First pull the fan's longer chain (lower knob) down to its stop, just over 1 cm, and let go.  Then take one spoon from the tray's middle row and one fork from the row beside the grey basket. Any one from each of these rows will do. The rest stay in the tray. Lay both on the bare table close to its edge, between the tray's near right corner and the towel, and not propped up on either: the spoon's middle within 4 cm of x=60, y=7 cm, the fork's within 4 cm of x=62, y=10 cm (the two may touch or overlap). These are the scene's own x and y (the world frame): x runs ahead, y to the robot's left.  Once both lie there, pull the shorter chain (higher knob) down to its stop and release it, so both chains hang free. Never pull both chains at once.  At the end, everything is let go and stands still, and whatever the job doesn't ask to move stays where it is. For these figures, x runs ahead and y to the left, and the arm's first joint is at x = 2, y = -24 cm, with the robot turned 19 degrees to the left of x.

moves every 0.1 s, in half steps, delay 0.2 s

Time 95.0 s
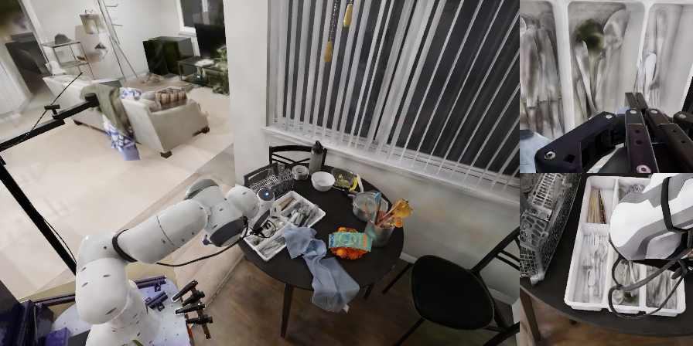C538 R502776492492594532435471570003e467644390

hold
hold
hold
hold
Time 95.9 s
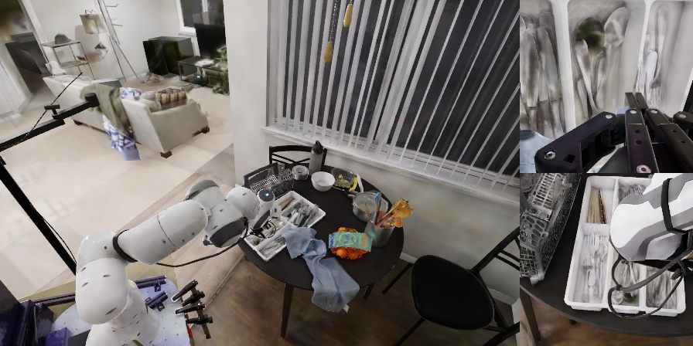C538 R504777491494594533438470573003e468644390

R530488394492552498498
R529480390490554498498
R527476387490556500498
R525474387490556500498
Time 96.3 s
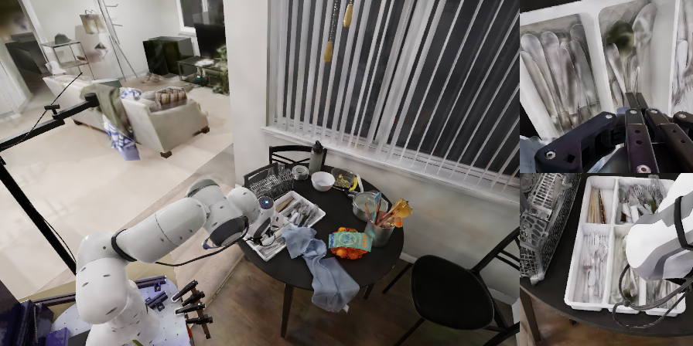C538 R510780480502595532456472585003e467641389

R523472386492556500498
R523474386492556500498
R523476386492558500498
R523478386492558500498
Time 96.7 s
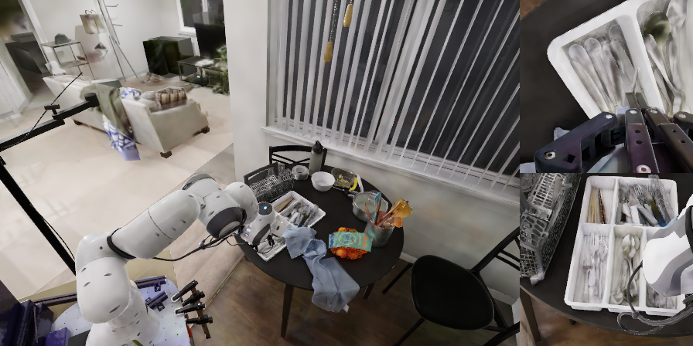C538 R516780467510596528478475594003e465635390

R523478388492558498498
R523492390492556498498
R522504392492556498498
R513504415494544499498
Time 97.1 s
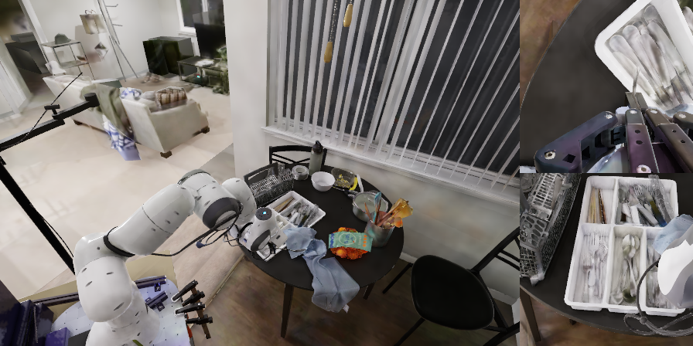C538 R522780452518596520506479598003e463631392

R508526434496534499498
R504550450498526500498e502532511
R505568456498524500498
R506580466500518498498
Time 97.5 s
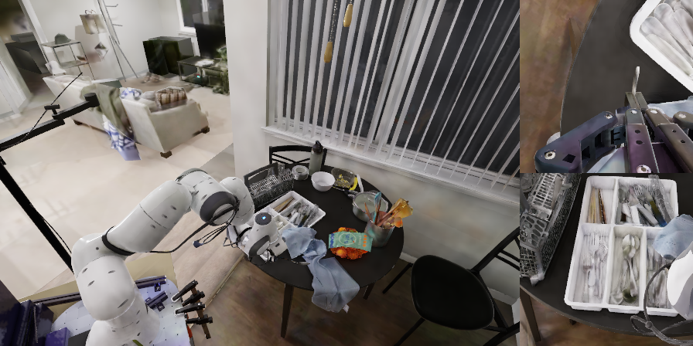C538 R523783444520597515519481596003e461633394

R511584478500512498498
R513572489501508496498
R514556493501506496498
R516538494501506496498
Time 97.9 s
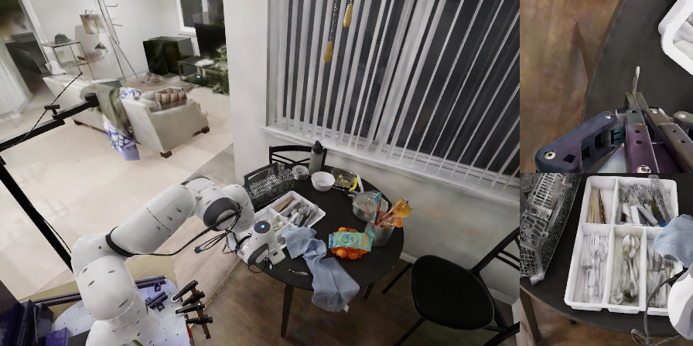C538 R522795441520597513524482595003e462640395

R516526494501506496498
R514514493500506498498
R513510491500506498498
R511506488499506498498
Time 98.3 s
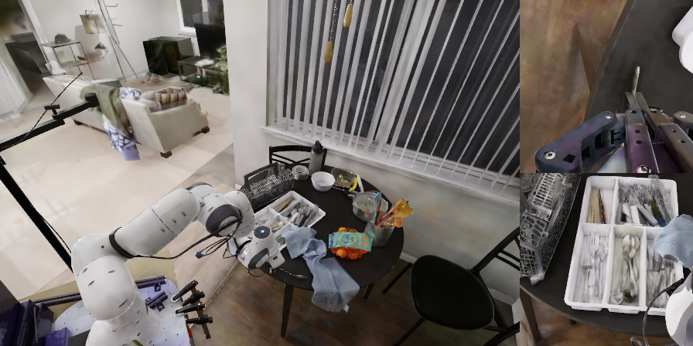C538 R523800441521597514524481595003e463646396

R509506488499506498498
R509504488499506498540
R507502487499506498540
R507502487499506498536
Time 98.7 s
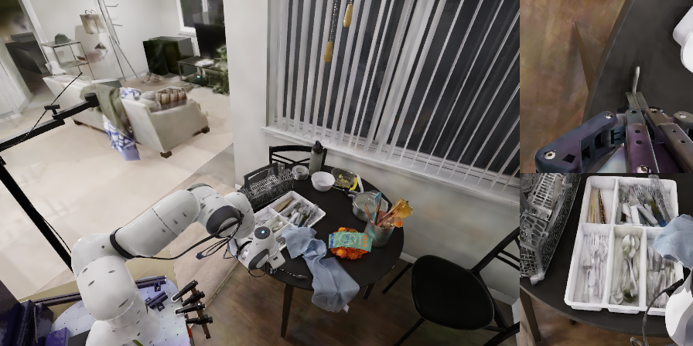C538 R523801442521597514524481595007e463647396

R506502485498506500526
R505502487500506500517
R502502492500504500508
R501500496
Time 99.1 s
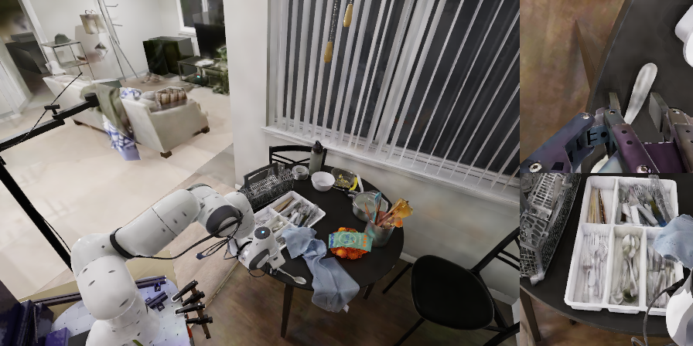C538 R524801440522597513526481595043e463647396

hold
hold
hold
hold
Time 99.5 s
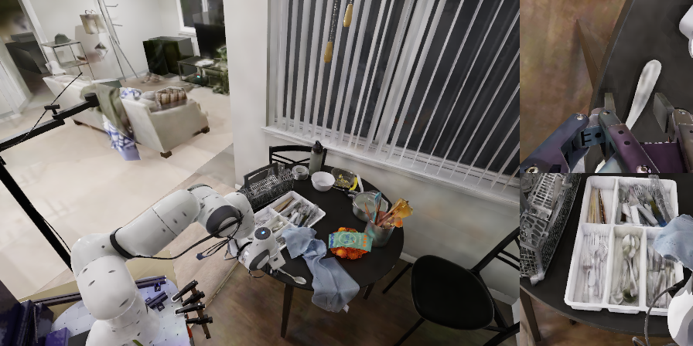C538 R524801440522597513527481595043e463647396

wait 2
R499472498
R499444498
R497402495488500499500
R494364492475502500500
R486350488465502502500
R476348488458504502500
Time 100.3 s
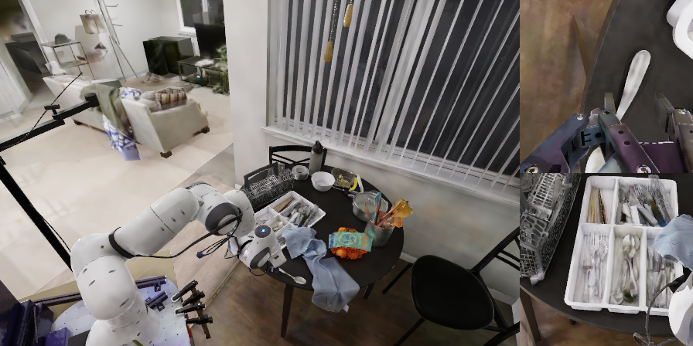C538 R527794441525596511525483595043e460641398

R469388484468504505500
R468434478480504505500
R470474470490504508500
R480494464494504507500
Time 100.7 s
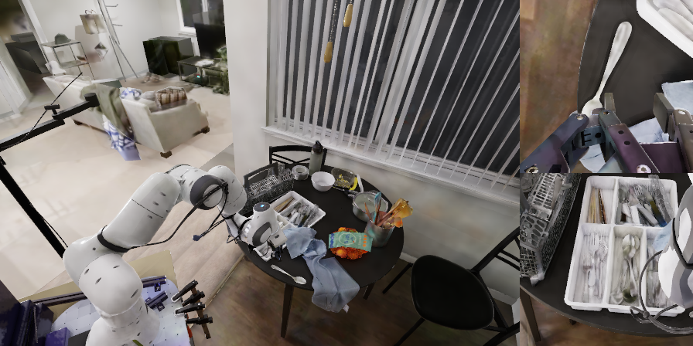C538 R527776444527596496525497597043e450629404

R483498469494504507500
R484496480497504505500
R486492488497502505500
R489490495
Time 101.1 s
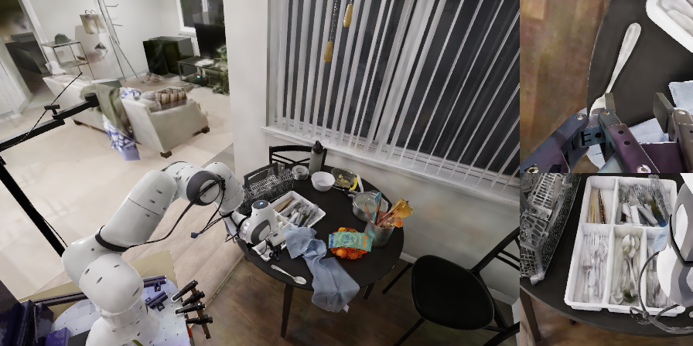C538 R525776440525597494526499597043e449626405

R492490500
R493494502
R495498503
R495502503
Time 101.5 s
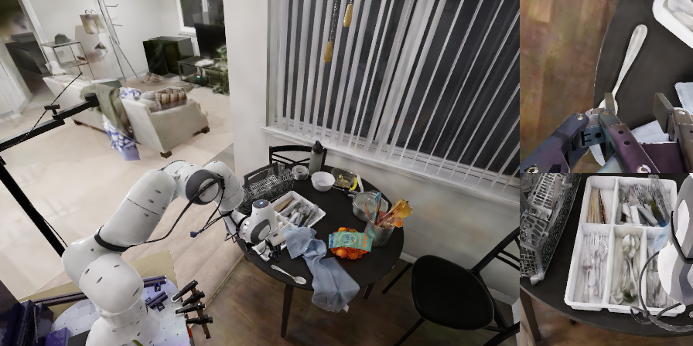C538 R525775439524597492528501596043e448625404

R497504503
R499504504
R501504502
hold
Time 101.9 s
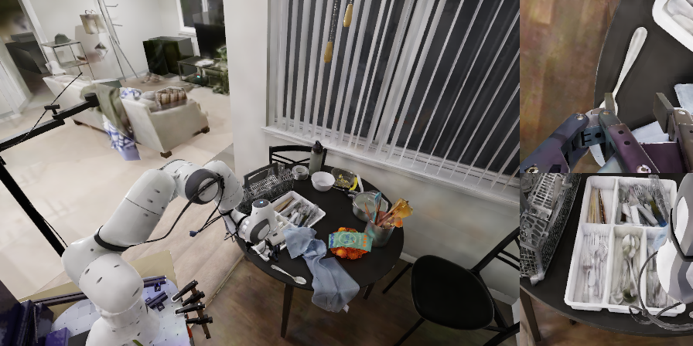C538 R524775439523597493527501596043e448624404

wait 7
R499504506e502504499
R486512517500492502500e504508499
R467522533499482506500e508512500
R446534553496470509500e511518498
R430544569495458511500e517524498
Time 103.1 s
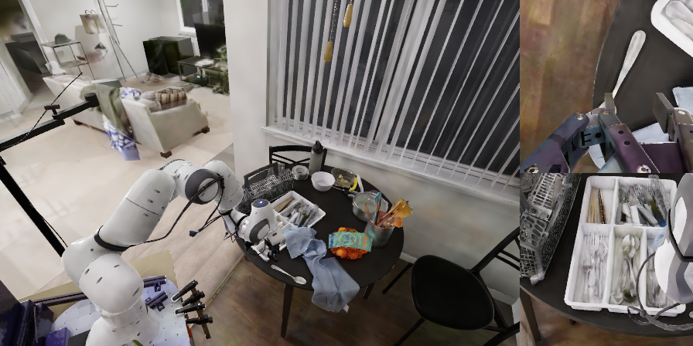C538 R522775441522597493524501597043e448625404

R418548583495450511500e522530495
R411548594495444511500e527536492
R408544601498438510500e529538491
R408536607501436506500e531540489
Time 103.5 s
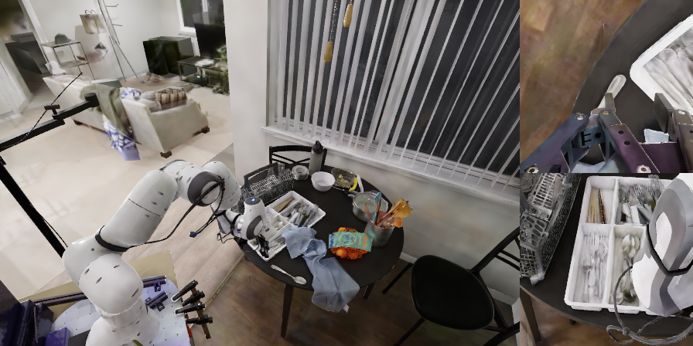C538 R505782454517599496496505600043e449628405

R411526612503436503500e531542489
R417516614504438499500e530542487
R425504615507440498500e530540487
R437494614510444494500e528540488
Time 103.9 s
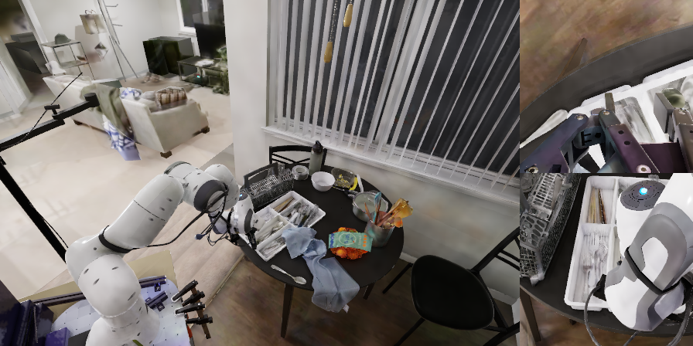C538 R489785469514599501465504593043e452631404

R450486611513448491500e526538488
R463482602515454489500e526536488
R473480592515462489500e524534487
R485480579515470489500e521532489
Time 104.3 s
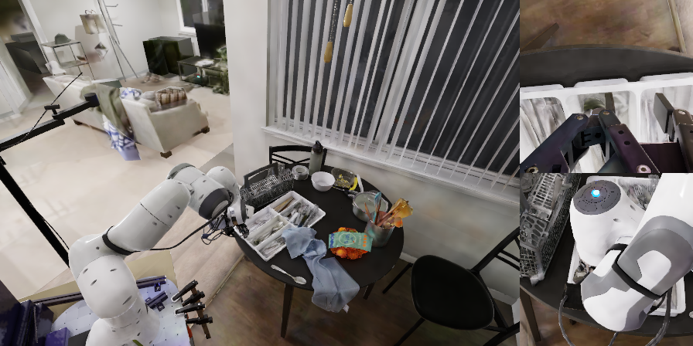C538 R478782486515598510438502579043e454635403

R493484564513478491500e519528490
R502490544510486492500e514524491
R506498526508492494500e512520495
R509504514505498497500
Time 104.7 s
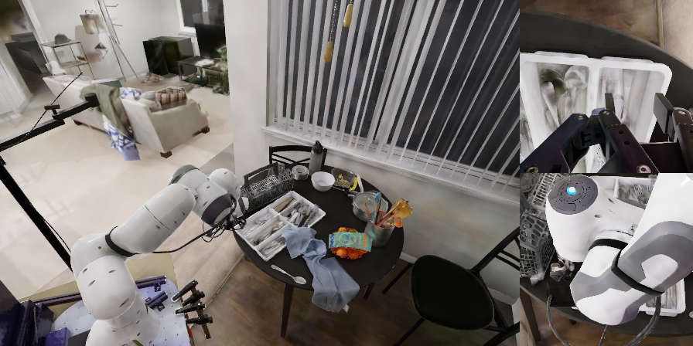C538 R474778496517597518427500569043e456637402

R508506508
R507506506
R507504506
R507504506
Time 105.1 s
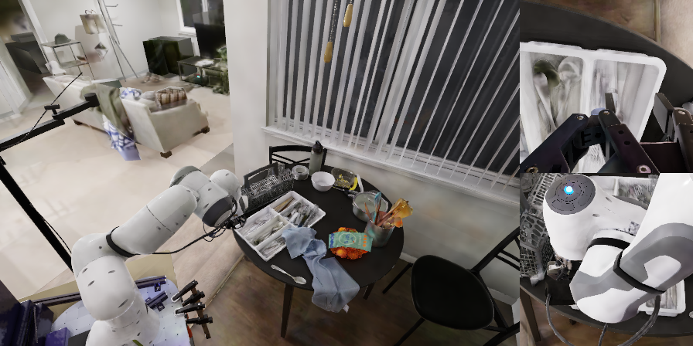C538 R474778497517597519427500568043e457638401

R507504506
R503504503
hold
hold
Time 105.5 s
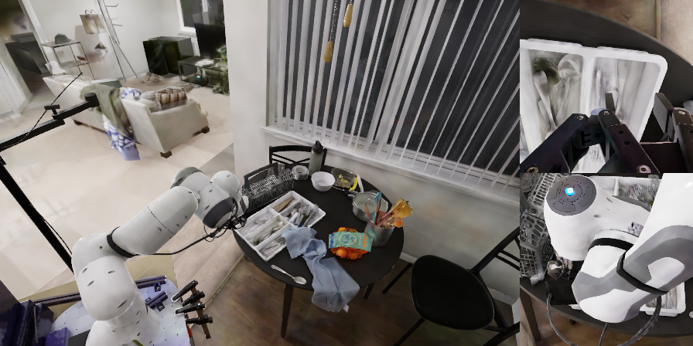C538 R475779497518596520427500568043e457639401

hold
hold
hold
hold
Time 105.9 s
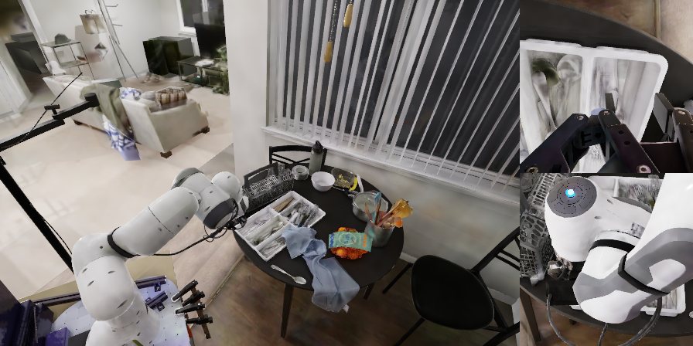C538 R475779498518596520427499568043e458640401

hold
R505522503500500498491
R510546509500502498491
R515574514500502498485
R518594521500502500492
R518588521499500498494
R517582525
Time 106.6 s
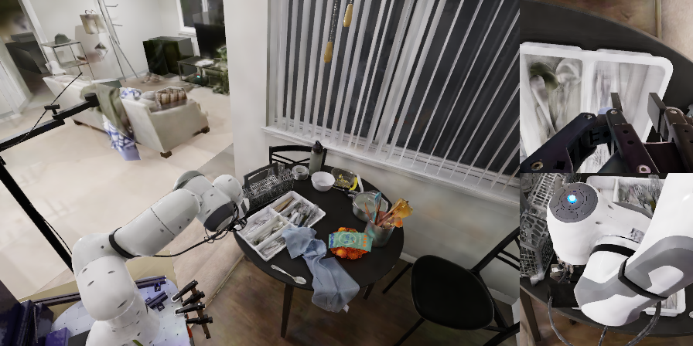C538 R476785498518596520428499570025e458646402

R517574525
R517562525
R515552522
R514542520
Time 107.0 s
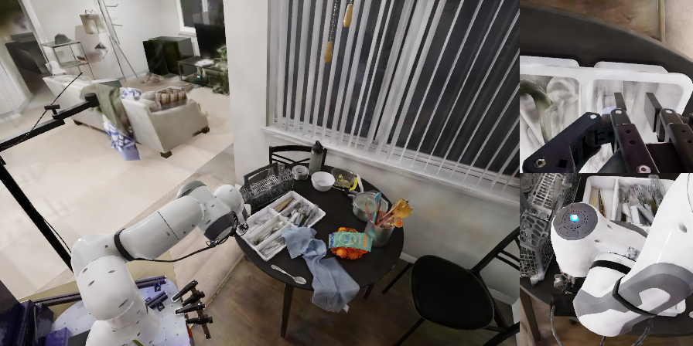C538 R478796499518596519429499570025e457657403

R510532517
R507524514
R503518513
R502514511
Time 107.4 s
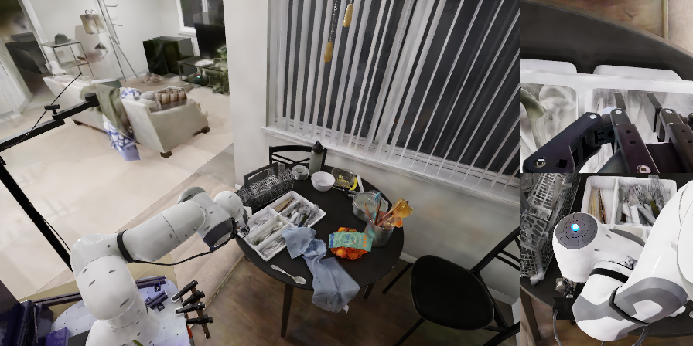C538 R480801501519596520429500570025e455663404

R500510510
R499510506
R497510505e482504514
R495510503e482502516
